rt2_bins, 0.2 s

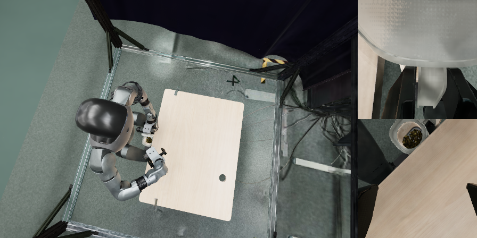R 160 -82 128, -40 35 -85, 68 73 -2, 81. L 57 32 -25, 1 -71 -70, -100 -3 1, 20. Camera 290 -25 1043, -5 19 -98, 97 23 0

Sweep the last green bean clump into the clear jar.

0 128 128 128 128 128 128 1 128 128 128 128 128 128 255
